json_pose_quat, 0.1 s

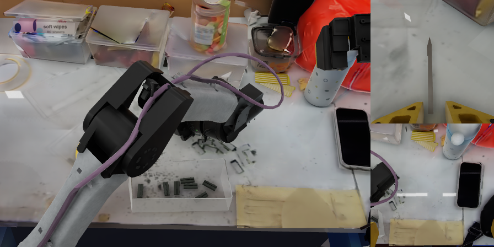R 275 -273 313, 49 0 -87, 1 -100 1, 94. L 405 12 12, 61 62 -50, 72 -70 1, 17. Camera -119 -1 707, 58 -2 -82, -2 -100 2
{"right": {"position": [0.275, -0.273, 0.313], "rotation": [0.003, 0.967, 0.008, 0.253], "gripper": 0.094}, "left": {"position": [0.405, 0.012, 0.012], "rotation": [0.191, -0.797, -0.338, -0.462], "gripper": 0.017}}

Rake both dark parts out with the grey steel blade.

{"left": {"position": [0.405, 0.014, 0.005], "rotation": [0.197, -0.800, -0.335, -0.458], "gripper": 0.010}}
